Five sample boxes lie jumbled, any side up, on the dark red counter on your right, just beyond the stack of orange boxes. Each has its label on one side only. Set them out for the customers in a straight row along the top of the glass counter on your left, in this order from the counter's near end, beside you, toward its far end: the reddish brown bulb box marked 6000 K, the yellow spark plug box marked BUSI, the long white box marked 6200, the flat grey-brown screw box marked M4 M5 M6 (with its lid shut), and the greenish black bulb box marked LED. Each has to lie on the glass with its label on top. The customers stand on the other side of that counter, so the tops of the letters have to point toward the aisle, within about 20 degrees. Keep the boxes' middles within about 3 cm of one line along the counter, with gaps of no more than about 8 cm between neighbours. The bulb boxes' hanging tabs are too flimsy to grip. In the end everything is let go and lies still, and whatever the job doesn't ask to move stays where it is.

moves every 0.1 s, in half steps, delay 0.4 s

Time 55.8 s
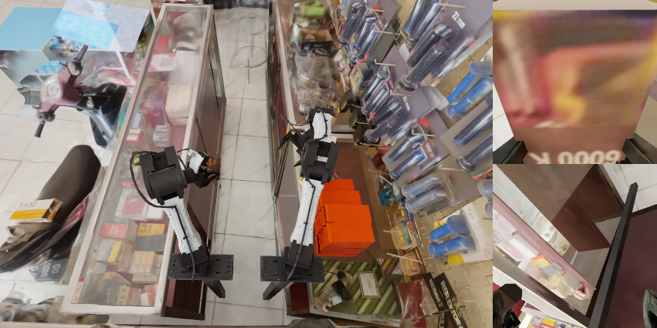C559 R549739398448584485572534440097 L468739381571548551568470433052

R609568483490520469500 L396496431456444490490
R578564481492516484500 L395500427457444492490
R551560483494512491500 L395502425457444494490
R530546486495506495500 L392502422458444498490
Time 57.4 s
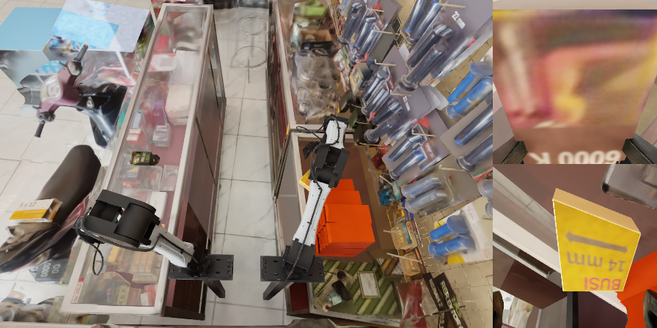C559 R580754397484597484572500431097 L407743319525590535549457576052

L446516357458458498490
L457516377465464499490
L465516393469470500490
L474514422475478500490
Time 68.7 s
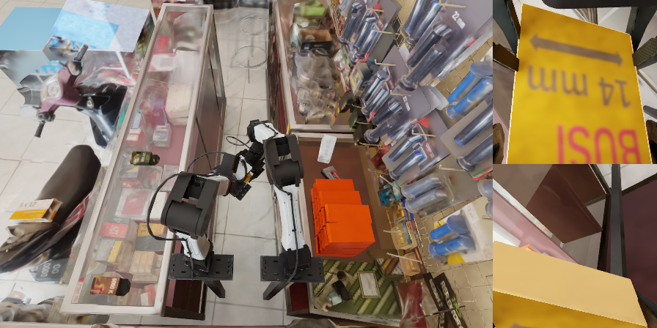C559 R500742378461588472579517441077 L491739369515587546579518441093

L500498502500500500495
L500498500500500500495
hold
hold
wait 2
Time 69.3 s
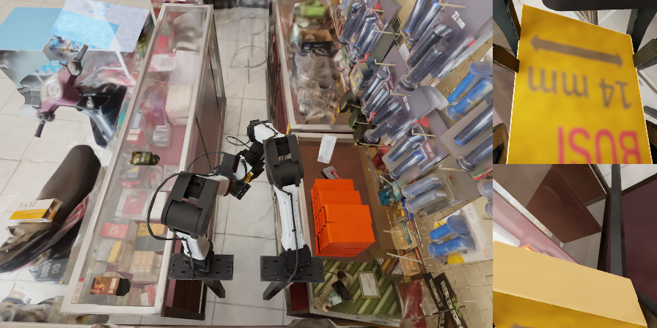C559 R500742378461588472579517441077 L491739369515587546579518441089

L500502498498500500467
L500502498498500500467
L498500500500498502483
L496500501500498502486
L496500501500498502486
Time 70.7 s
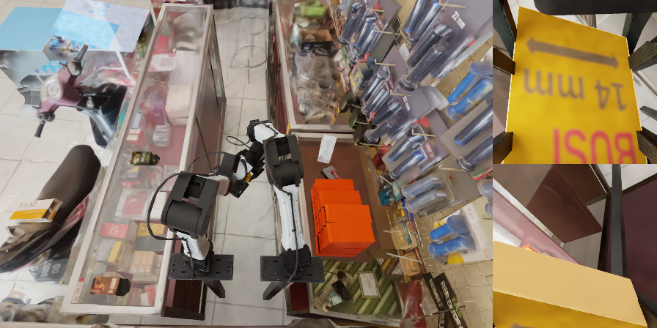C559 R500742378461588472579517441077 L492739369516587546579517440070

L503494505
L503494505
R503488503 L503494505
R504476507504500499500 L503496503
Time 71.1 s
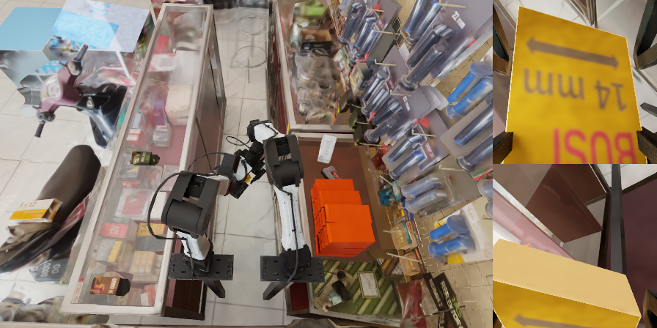C559 R500742378461588472579517441097 L491740368515588545579517441070

R514458515 L490494500502496500490
R522444521 L479492499500490500490
R540444537512500499500 L452488491498478499490
R562454550518502499500 L428484483496466499490
R593480567534506496500 L395480475495448497490
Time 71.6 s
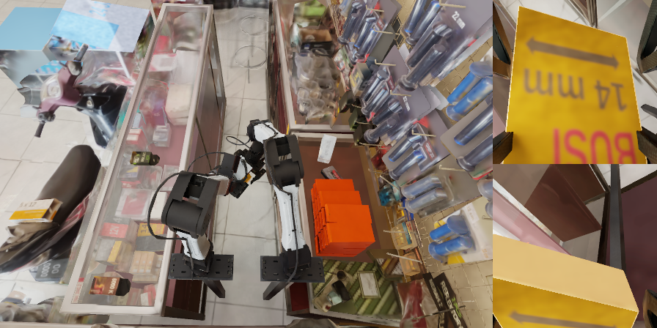C559 R500740377461587471579516441097 L491739369515588546579517441070

R610502577546506493500 L378484465493438498490
R620518577552506487494 L367490455493430496490
R625530561547504482494 L366492451495426495490
R628536550544502477500 L369496446497424495490
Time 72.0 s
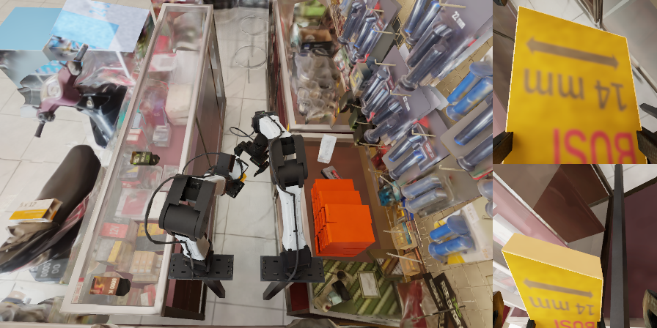C559 R507732384459589479577522441097 L483737367509589545585516451070

R632536547541500475500 L370498442499424496490
R637536544540500469500 L373504437499424496490
R640534541541500467500 L376506432499422496490
R642534532538498462500 L379510427501422496490
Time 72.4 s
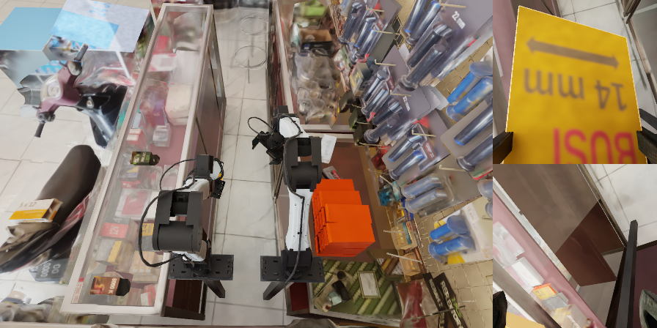C559 R523734398462592508575536445092 L464736362496590543597514480070

R643532526535498460500 L383512422503422497490
R645534519530498455500 L386512417506424499490
R646538513527498452500 L390512416508424500490
R647548504522498449500 L395512411509426502490
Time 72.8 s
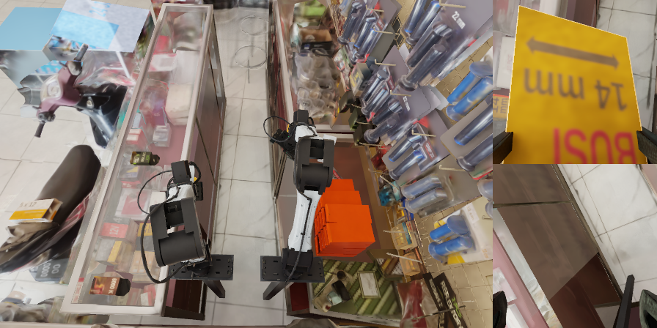C559 R546738409476589538580541455092 L440736352479590538596512525070

R647562494515498447500 L400516406509426502490
R638582482506498449500 L407522393506426500490
R627600472498498451500 L414528386506426500490
R603602468491498457500 L426532378504428499490
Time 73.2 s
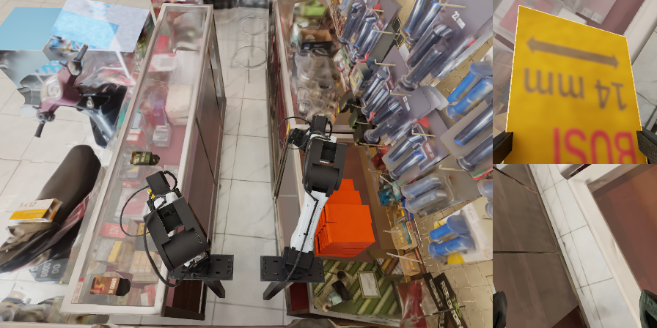C559 R566738416493581558587534463092 L423737342467589532581510557070

R587596468488498462500 L433534374504430499490
R559584471487498472500 L444532376504434501490
R543576475487498481500 L455532379505438503490
R528560479489500488500 L474532395504448501490
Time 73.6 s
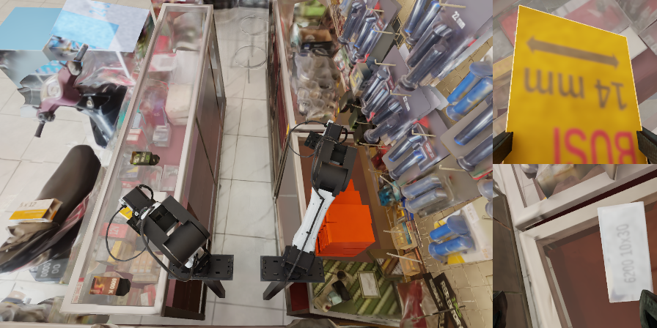C559 R590742419515570570593513467092 L404739325452585521549506587070

R518548483492502492500 L485532409504456499490
R515540486494502493500 L497530433501468498490
R513540486493504496500 L504528450501476496490
R512542483491504498500 L511522468499484494490
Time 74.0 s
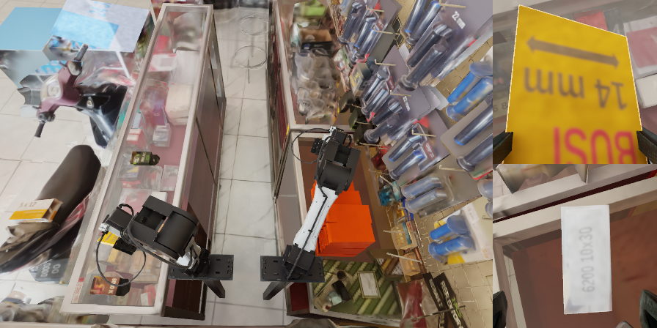C559 R596747418521570569595503469092 L393741310444582509521504598070

R510544483492504500500 L513518478499490494490
R509536485494504500500 L512514483499492496490
R510518491 L513512484499492496490
R505506497 L515512484499492496490
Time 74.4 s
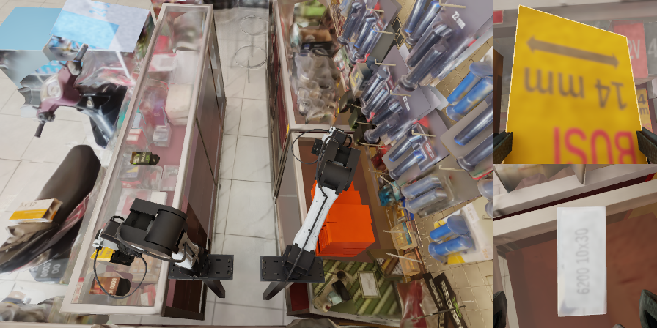C559 R597748418522569569595500469092 L390744301442581502506502600070

L515512484499492496490
L511510485499494496490
L504506491
L503502495
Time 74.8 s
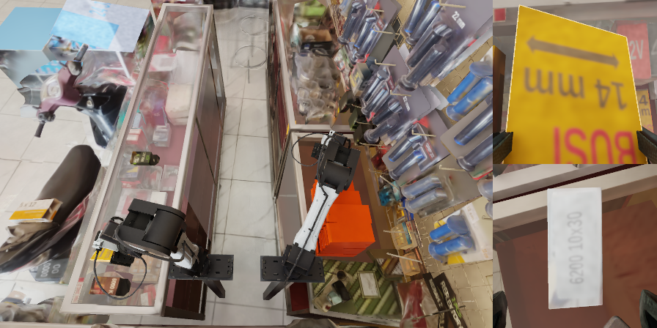C559 R598753416523571566595499468092 L390744300442581502505502600070

hold
hold
hold
hold
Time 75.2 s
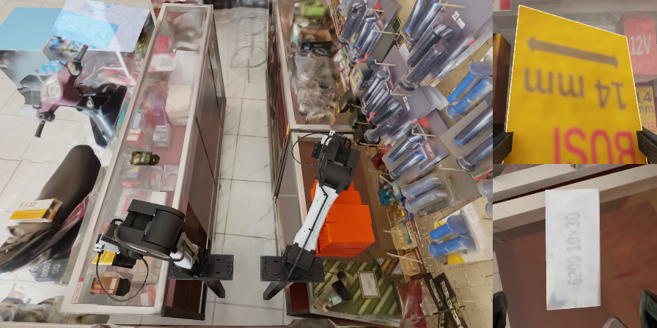C559 R598753416524571566595499468092 L392746299443582500502502600070

R501510504 L498506500
R502520510 L498512500
R506538523502498500500 L500530500500502500490
R512546538 L504542499501504498490
R513552544 L508552498501504496490
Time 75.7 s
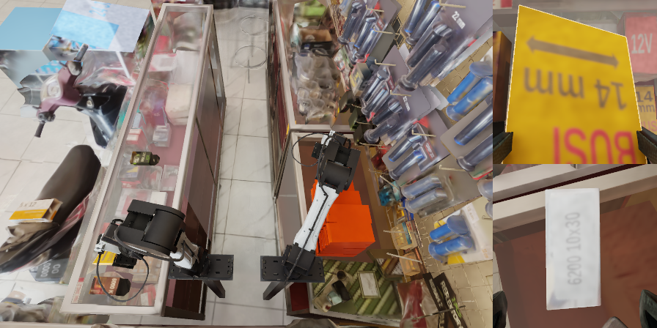C559 R598753416524571566595499468092 L392746298443582500502502600070

R511554545 L511552501500506494490
R508542539 L510542506500506494490
R507530535 L508532508501508496490
R503514530 L506516507501506498490
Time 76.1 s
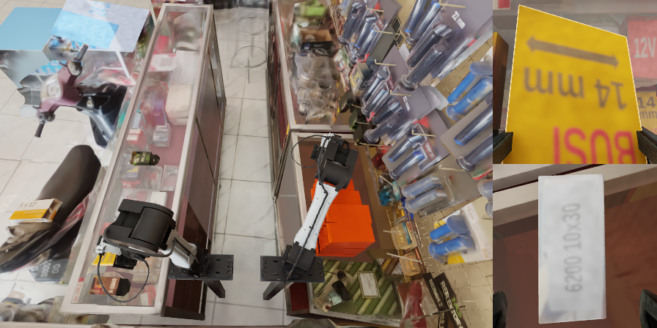C559 R599761418524571566595499468092 L391750298441581500501501600070

R502506526 L506510507501506498490
R499498519 L504506507501508498490
R498494515 L504504507501508498490
R495492512501498498495 L504504509501508498490
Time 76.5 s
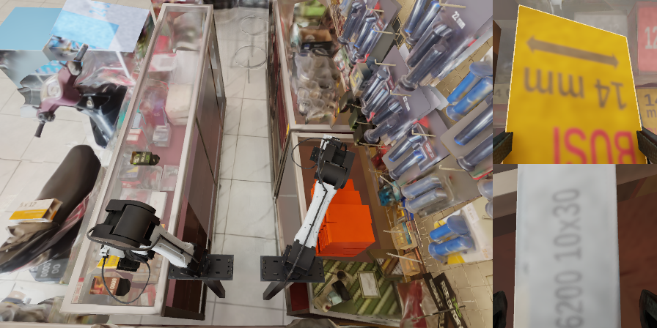C559 R601771423524571566595499468092 L391756297442582499500502600070

R495492512501498498495 L504504509501508498490
R496494509 L504504509501506498490
R496494509 L504504507
R498494509 L503502503
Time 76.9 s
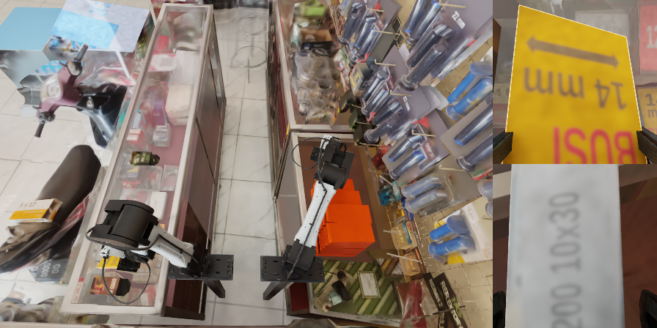C559 R602772424524571566595499468091 L391756297442582499500502600070

R498496507
R499498502500500500491 L500500502500500498530
R498502500500500500491 L500500502500500500530
R498502500500500500495 L500500500500500500518
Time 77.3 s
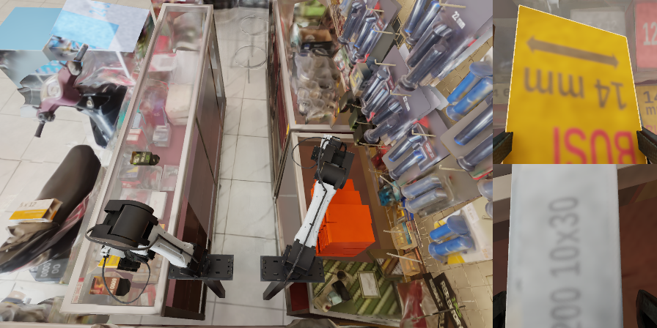C559 R602771425524570567595498468087 L392757298443582500503501600070

hold
hold
hold
R498500500500500502491 L500490500
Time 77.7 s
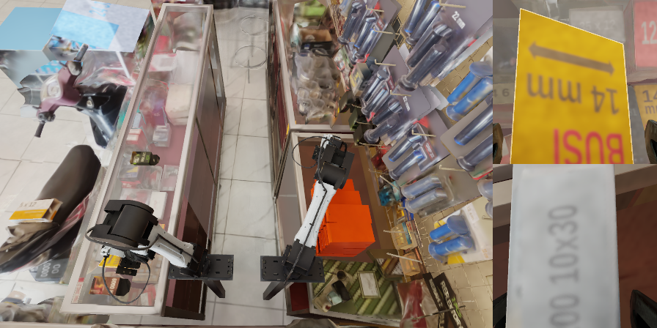C559 R602771425525570567595498468079 L392757298443582501503501600097

R498500500500500500491 L498478500500500502500
R498500500500500500464 L494452501
R498500500500500500467 L492434502501500506500
R500478506502500500481 L495418503502500508500
R499456513506500499481 L493408504502500508500
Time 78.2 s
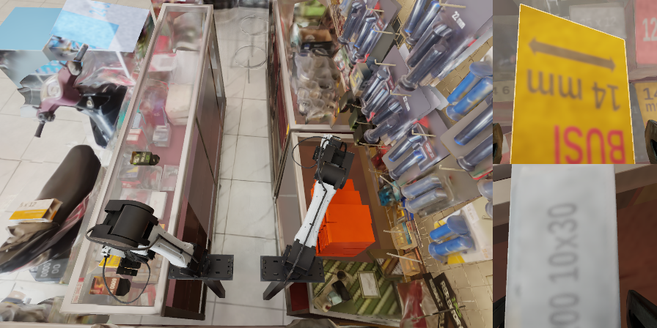C559 R602771425525570567595498467072 L392757298444583501503501600098

R491436513506500499481 L498402515506502507500
R484416512 L499398527510504506500
R461408510502492500490 L516404554516512500500
R446404514502488500490 L530412577523516494500
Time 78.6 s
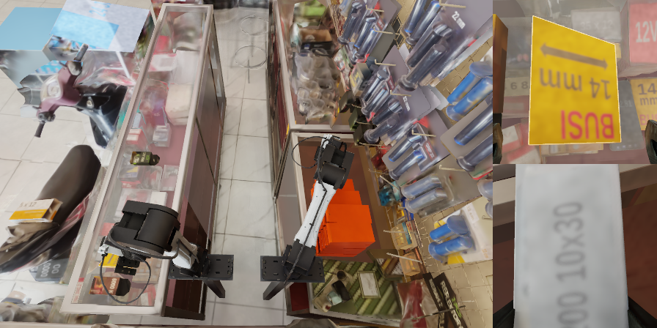C559 R602771425525570567595498468057 L395748297446584500503502600098

R412416518503470495490 L546426600529520484500
R383432517502454493490 L555434614534522479500
R361446512502442491490 L566442624536520472500
R351448506502434493490 L574446630537518466500
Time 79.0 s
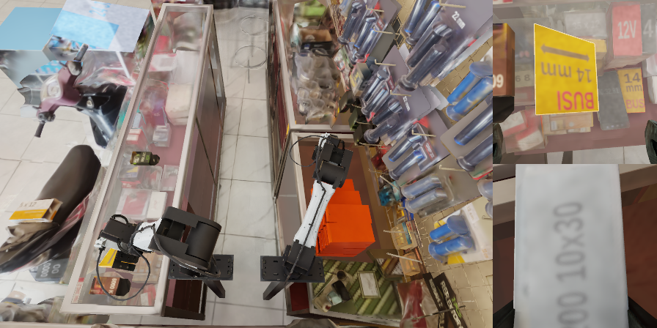C559 R596767425522573565596498471057 L401733302451587505510499600098

R350444503506432492490 L579450633531516461500
R354436500509430494490 L583454632528514456500
R353434491511430493490 L588464628519510452500
R352434486513430495490 L594468627512506450500
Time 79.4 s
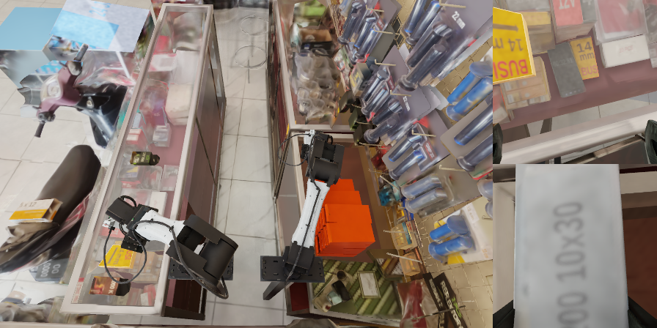C559 R579765425510575566599495491057 L412727317466592520523487597098

R352436475514428497490 L596472628507502453500
R352436469516428498490 L596476628501500454500
R354432460518428499490 L598484628496496458500
R356430454518428499490 L600490626491492463500
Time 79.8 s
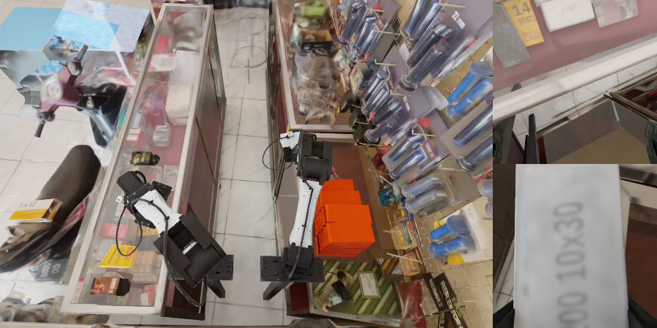C559 R555763424489576565597492525057 L426721337490595531531473591098

R357424449521428501490 L601498623486490470500
R360422444523428502490 L601506621485488475500
R364420433524430506490 L592516613485484483500
R368422426525430508490 L588522604486482487500
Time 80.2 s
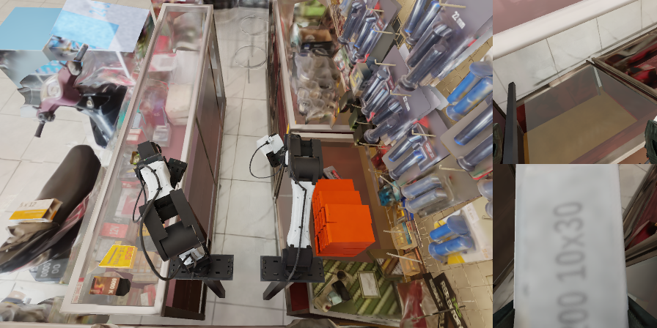C559 R529761416466575557579490560057 L444719360514595528531469590098

R378418425523434511490 L571524585488482493500
R389414429525438510490 L553524571489482497500
R408414439521448511490 L531520550492484500500
R426420444517458512490 L519518536494486501500
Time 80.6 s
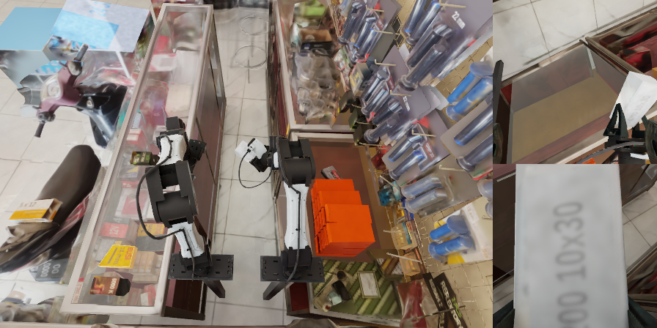C559 R510756408450572549557485581057 L458721378522595522528472592098

R448432457513470511490 L507512521497488503500
R465442466509478510490 L501508514497490503500
R478452477506486509490 L499504511499492502500
R485458483506490509490 L499504511499494502500
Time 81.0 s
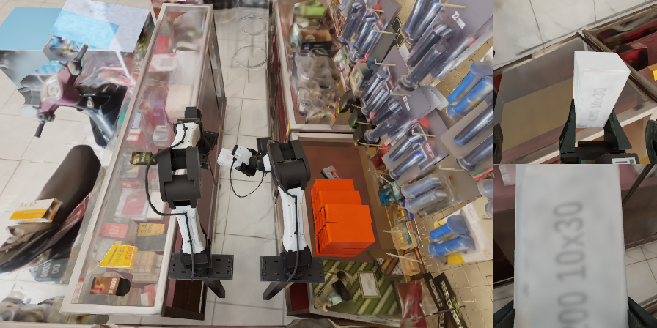C559 R493749398436567538532479592057 L468724388524595519524475594098

R490460486504492507490 L498504509
R491462488504492507490 L499506511
R491460490506494507490 L500504506
R492458492506494509490 L501504504
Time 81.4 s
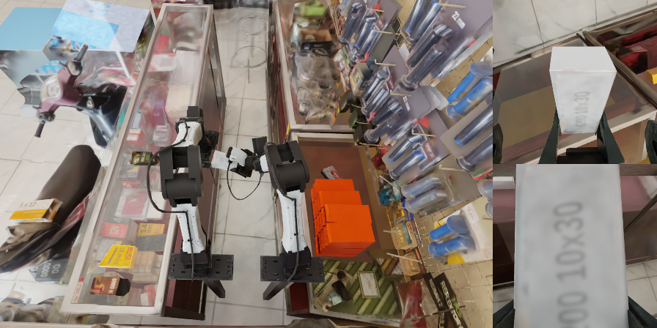C559 R488745394432565534525477594057 L469725389523595519521476595098

R492466494504494507490 L500500502
R495480495503496505490
R499494496
hold
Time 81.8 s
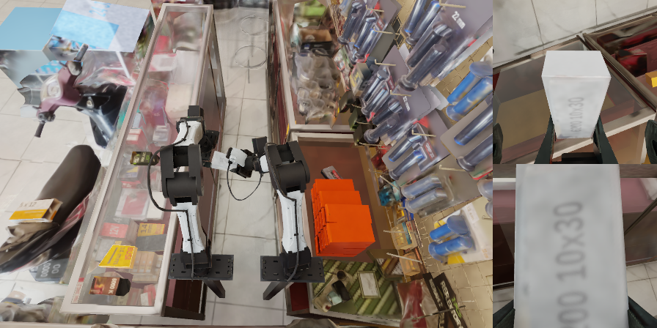C559 R488744394431564533524477594057 L469725390522596519520477595098

hold
hold
hold
L502510501
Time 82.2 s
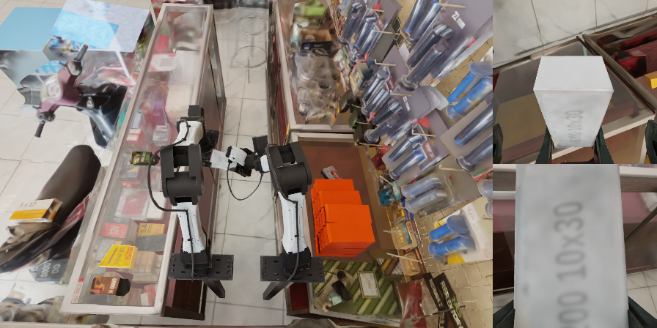C559 R487741393428562533522476594057 L469725391522596519519477595098

L505520503
L512540505
L517556502498500499500
L519570495493500498500
L517582487489498499500
L515574486491498498500
L511562485491498498500
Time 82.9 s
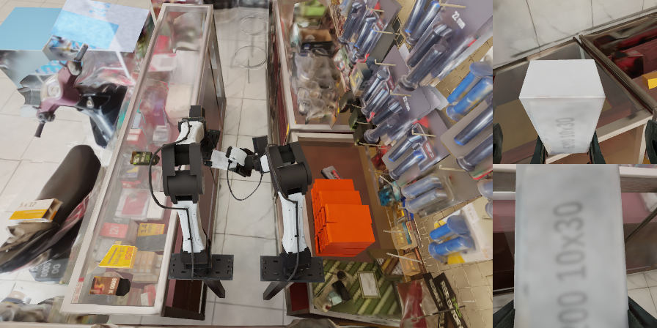C559 R487741393428562533522476594057 L470729394522595522520474594098

L506546484491498498500
L504536484494500500500
L504524484
L504518483
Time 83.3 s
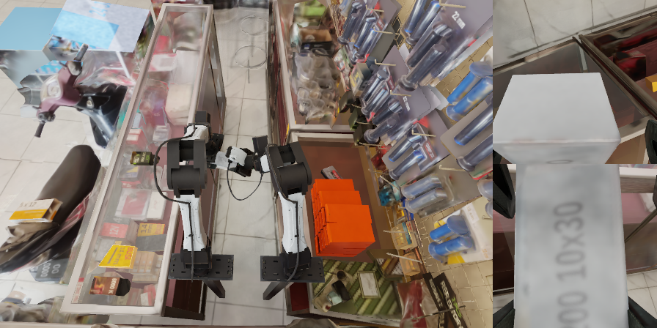C559 R487740393428562533522476594057 L472738395522595520520475595098

L501516481494500500494
L501516481494500500494
L501516481
L501516481
